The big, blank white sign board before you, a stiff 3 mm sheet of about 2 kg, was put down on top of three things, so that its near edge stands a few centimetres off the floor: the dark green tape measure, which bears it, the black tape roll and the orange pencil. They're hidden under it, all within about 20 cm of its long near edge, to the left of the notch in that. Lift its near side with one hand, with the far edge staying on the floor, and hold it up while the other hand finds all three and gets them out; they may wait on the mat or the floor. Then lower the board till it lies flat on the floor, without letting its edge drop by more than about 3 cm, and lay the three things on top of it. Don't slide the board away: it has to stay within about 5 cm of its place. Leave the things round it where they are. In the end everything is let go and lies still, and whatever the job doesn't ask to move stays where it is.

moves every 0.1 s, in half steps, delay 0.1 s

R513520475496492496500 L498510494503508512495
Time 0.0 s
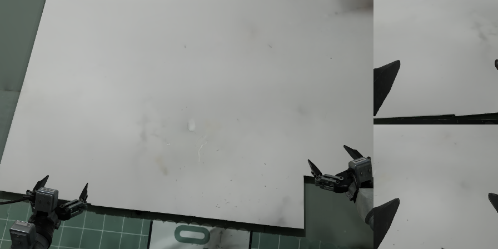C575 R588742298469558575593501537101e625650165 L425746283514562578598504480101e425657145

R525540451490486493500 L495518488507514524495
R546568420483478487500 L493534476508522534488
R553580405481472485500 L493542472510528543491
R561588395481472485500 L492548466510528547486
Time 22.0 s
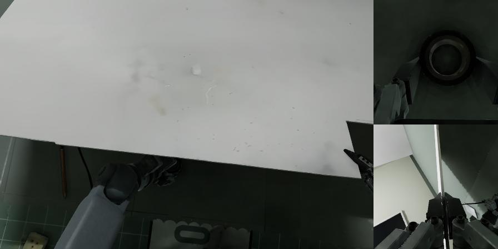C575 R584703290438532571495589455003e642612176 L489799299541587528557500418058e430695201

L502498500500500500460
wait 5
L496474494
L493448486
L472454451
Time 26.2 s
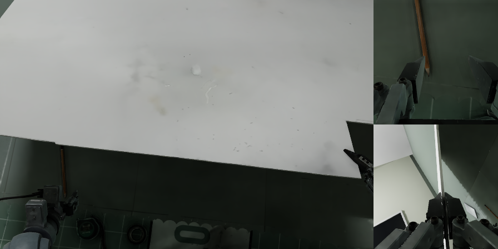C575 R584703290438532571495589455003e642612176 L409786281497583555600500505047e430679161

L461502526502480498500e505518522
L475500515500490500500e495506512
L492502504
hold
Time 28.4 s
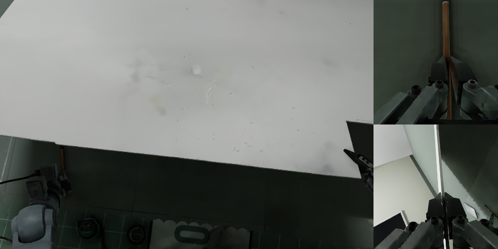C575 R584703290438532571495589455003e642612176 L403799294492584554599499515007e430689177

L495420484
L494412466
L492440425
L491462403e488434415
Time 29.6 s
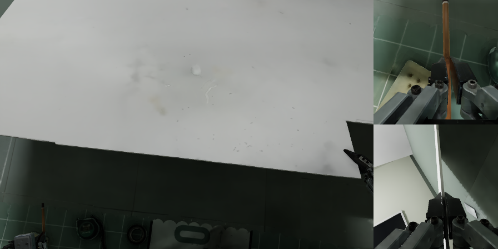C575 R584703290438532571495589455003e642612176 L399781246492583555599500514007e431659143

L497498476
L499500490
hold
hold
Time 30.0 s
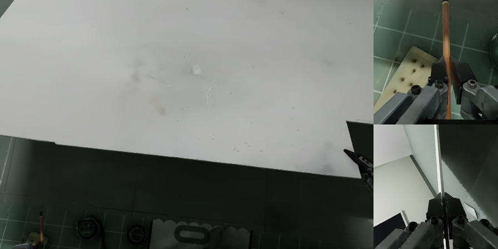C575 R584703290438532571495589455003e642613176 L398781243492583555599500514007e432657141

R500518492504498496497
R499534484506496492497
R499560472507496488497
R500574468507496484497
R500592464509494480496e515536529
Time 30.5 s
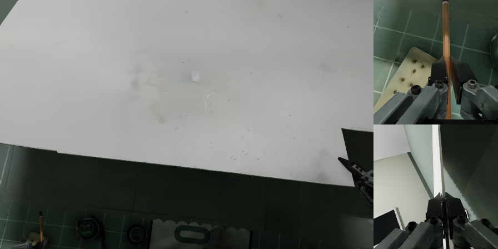C575 R583713285438533571504592460005e643618178 L398781243492583555599500514007e432657141

R500604462511492479495e511548527
R502614460511492477495
R502616462511494477494
R502618466511496477493
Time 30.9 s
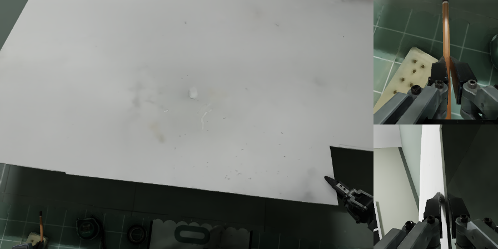C575 R581735277439537570522593469009e642630180 L398781243492583555599500515007e432657141

R502620470511496475492
R503620474511498475490
R503620476511498475489
R503618480511498475488
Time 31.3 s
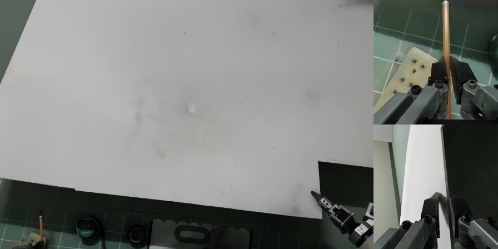C575 R581759271443542571539589479013e636647178 L398781243492583555599500515007e432657141

R505616484509498476487
R505608488509498478490
R505600490509500478490e444574501
R504586492507500480490e448564501
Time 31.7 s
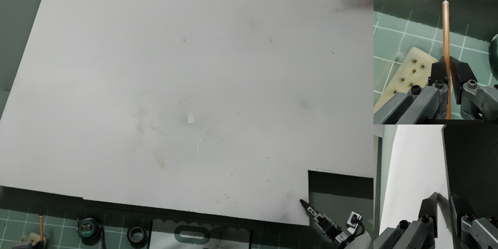C575 R580780269449545573554583486016e626663178 L398781243492583555599500515007e432657141

R506574494507502484490
R508562496507502486490
R506554496505500488490
R502538498503500490514
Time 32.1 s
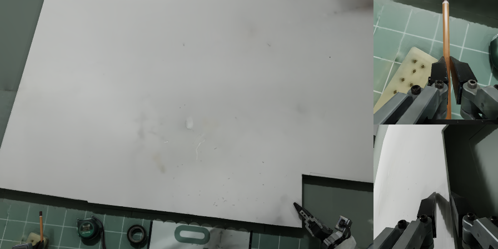C575 R580793268453547575561579489017e618672179 L398781243492583555599500515007e432657141

R500526498502500492512
R502512494502500496509
R502502492
R507498486
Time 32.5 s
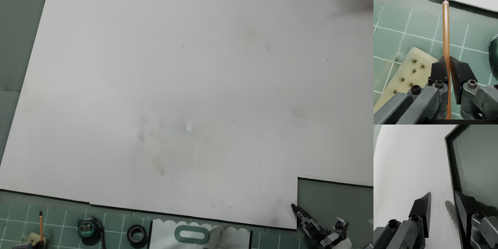C575 R581796267454547575563577490029e616675180 L398781243492583555599500515007e432657141

R513502477
R524510463
R526510459
R528506457
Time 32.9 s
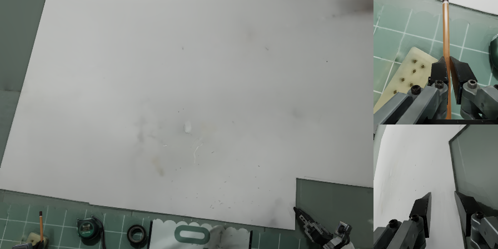C575 R583795263453546576563578491029e616674179 L398781243492583555599500515007e432657141

R528504453
R522506467
R513510483
R506506492
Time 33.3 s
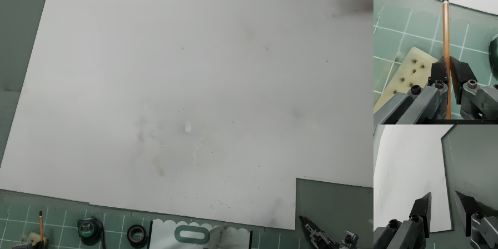C575 R586795259454546575563577491029e617672178 L398781243492583555599500515007e432657141

R506506492
R504506492
R506508492
R504508492
R502504494
hold
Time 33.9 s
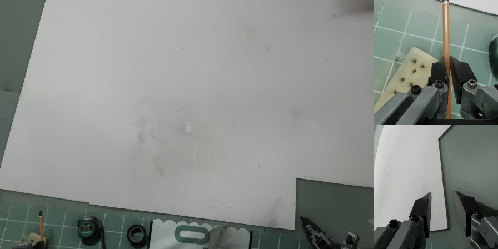C575 R587795258454547575563577491029e617671177 L398781243492583555599500515007e432658141

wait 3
R502478494500500500508 L503500528
R507454486500500500508 L505502558
R511438485502500500515 L509498601
R511432487502500500511 L510498621
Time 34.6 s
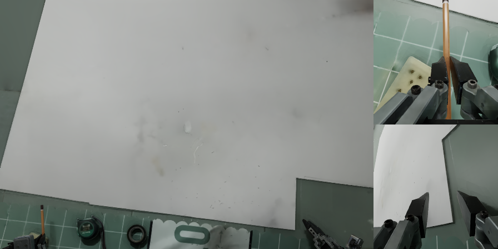C575 R588788255455548575564576490039e620665174 L399782252492584554599500515007e431663146

R509432486502500500515 L511496635
R509432486502500500510 L511498635
R507444488500500502512 L509500635
R504454492500500502508 L509502633
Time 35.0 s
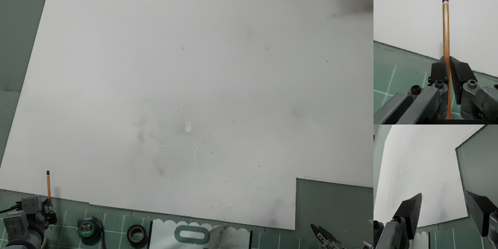C575 R590776251455547576563577490055e625655169 L401782279492583555599499515007e427676160

R502474498500500500505 L508506625
R500490500 L506512614e475542593
R502496504 L504532584e476530579
R502498502 L501548558
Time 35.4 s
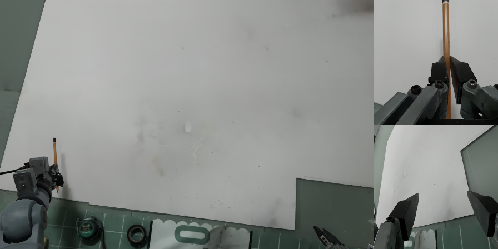C575 R590773251455547576563577490060e627651168 L403784302492582556599499515007e425686177

R502498502 L501562528
L499564516
L500556502
L500544498
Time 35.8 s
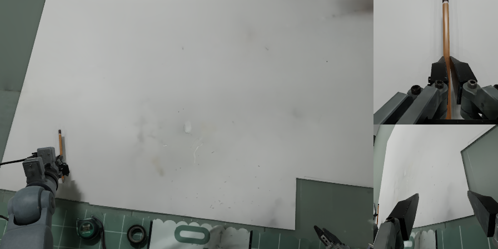C575 R590773251455547576563577490060e627650168 L403796306492583556599499515007e424689186

L498524498
L500510498e490496505
Le490496501
hold
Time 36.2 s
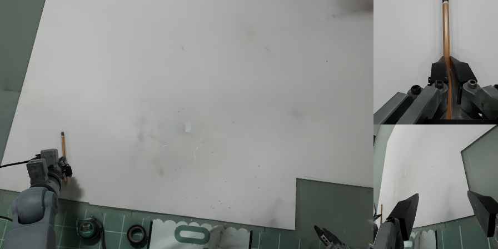C575 R590773251455547576563577490060e627650168 L403799306492583555599499515007e424690187

hold
hold
hold
hold
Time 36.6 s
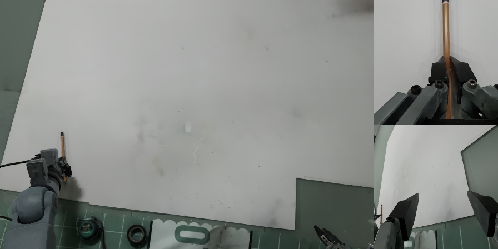C575 R590773251455547576563577490060e627650168 L403799306492583555599500515009e424690187

L500498500500500500530
L498496500500500500530
L501468490500500500524
L503438482500500500508
L510424464500516502508
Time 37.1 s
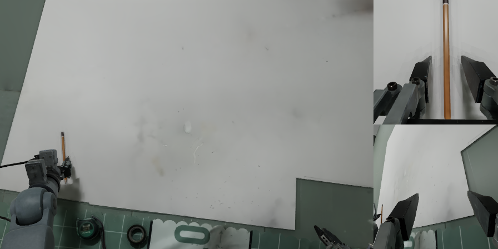C575 R590773251455547576563577490060e627650168 L403794303492584554599500515035e420686183

L517424449500532502507
L520454429498548502515e408406453
L526482423498558502511e405402475
L526502413496560502517
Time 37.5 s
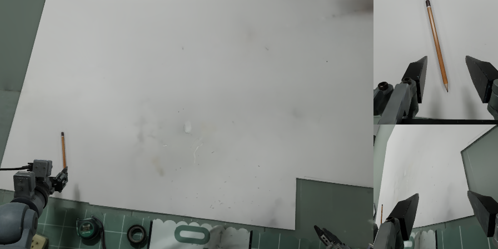C575 R590773251455547576563577490060e627650168 L407783292509583555598501483050e408672175

L527506411496560502512
L521506411494560502518
L520506413494560502513
L520504413496560502518
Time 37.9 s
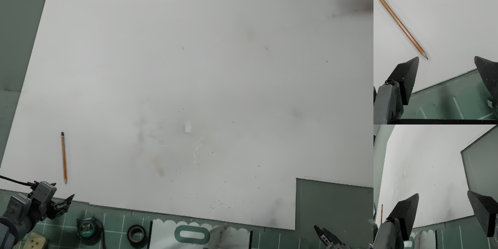C575 R590773251455547576563577490060e627650168 L413783273533585542578501437072e394656177

L521506411496560502513
L518504415494558504517
L518502419496556504512
L519500433498548500514
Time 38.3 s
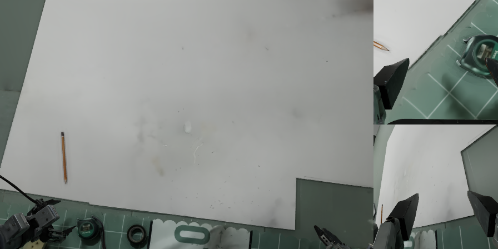C575 R590773251455547576563577490060e627650168 L417783258544586526548502413089e388649181

L517502441496540500509
L510502458498530502508
L507500472498522500505
L509498484498512500500
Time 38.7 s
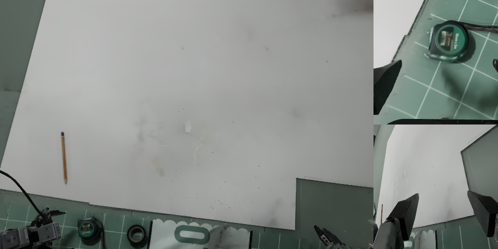C575 R590773251455547576563577490060e627650168 L419783249548587513527500404100e386646184

L502500496
hold
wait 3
L514518505
L524538507
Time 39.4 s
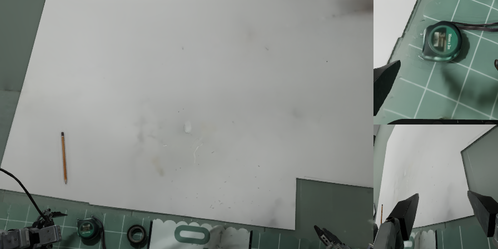C575 R590773251455547576563577490060e627650168 L420785249548587512525500403101e387649184

L528550507
L524552509
L520544507
L516536505
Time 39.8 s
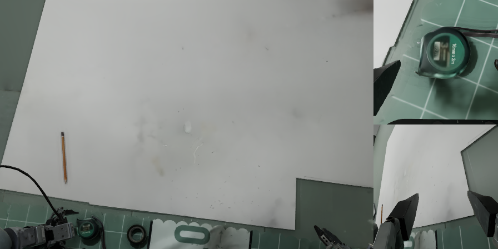C575 R590773251455547576563577490060e627650168 L426794250548587512525500403101e391658184

L510526503
L510520503
L502512500500498500460
L498504500500498500460
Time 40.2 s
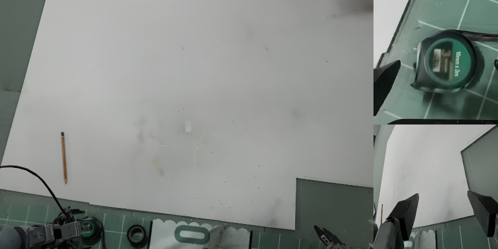C575 R590773251455547576563577490060e627650168 L428798251548587513526500403083e394662185

L496500500500500500460
L498500500500500500460
L498500498500500500460
L498500498500500500460
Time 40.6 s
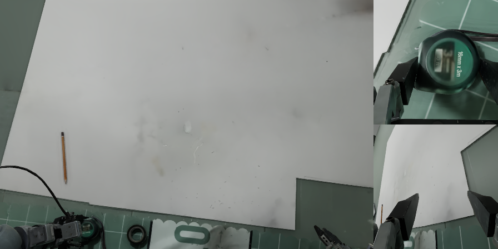C575 R590773251455547576563577490060e627650168 L428798251548587513526500403064e393661185

L500472500500500500460
L500444502
L512434543
L526440573
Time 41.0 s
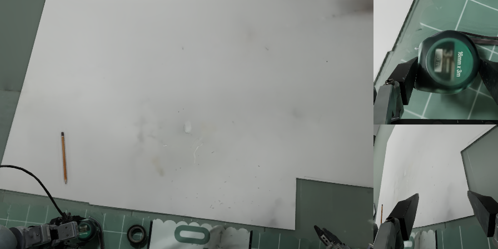C575 R590773251455547576563577490060e627650168 L427791252547587512526499403064e391659186

L536462610
L536484626
L539494634
L533498630
